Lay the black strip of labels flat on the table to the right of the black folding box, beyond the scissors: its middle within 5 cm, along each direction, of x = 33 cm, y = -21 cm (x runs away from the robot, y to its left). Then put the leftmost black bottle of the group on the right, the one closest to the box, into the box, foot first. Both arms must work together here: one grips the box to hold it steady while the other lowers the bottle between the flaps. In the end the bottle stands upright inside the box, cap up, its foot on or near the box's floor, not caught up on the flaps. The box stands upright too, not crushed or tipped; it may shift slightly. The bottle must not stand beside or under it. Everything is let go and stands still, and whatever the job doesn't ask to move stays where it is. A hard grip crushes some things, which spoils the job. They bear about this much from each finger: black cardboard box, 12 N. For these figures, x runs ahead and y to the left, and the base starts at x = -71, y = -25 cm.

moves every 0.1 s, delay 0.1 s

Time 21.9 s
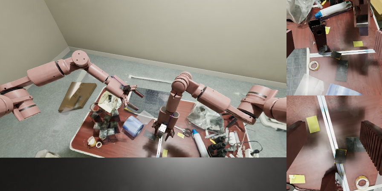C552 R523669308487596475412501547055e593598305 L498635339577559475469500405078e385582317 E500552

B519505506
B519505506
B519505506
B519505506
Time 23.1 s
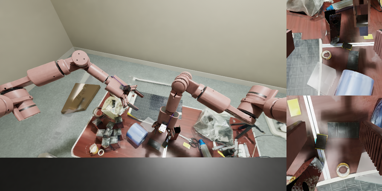C552 R523669308487596475412501547055e593598305 L498635339577559475469500405078e386582317 E500552

B510502503
B505501501
hold
hold
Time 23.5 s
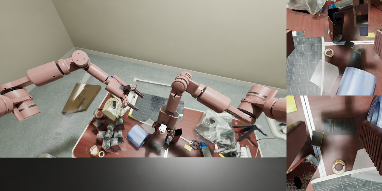C552 R523669308487596475412501547055e593598305 L498635339577559475469500405078e385582317 E500552

hold
R499506499502500500500
R498511498503500499500
R495523495505501497500
R492534494508501495500
R493547493506500496500
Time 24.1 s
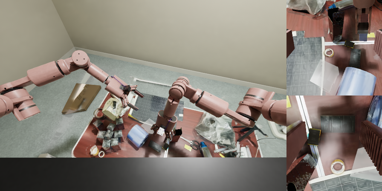C552 R521678307491598483412500548055e591600302 L498635339577559475469500405078e385582317 E500552

R495557495504500498500
R498555495
R502552497
R501541498
